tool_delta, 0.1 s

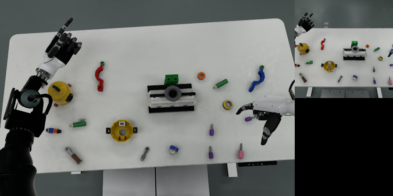R 310 790 154, -59 59 -55, -39 38 84, 95, tips -42 93 191, -33 204 196, -49 122 151, -69 128 142, -89 134 133. L -242 700 450, 44 -73 52, -7 55 83, 103, tips 35 64 194, 36 194 203, 44 111 155, 65 115 148, 87 119 142. Camera 959, 0 95 30, 100 0 0

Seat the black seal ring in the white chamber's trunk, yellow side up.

R497505500499499499460t500512500i494489506
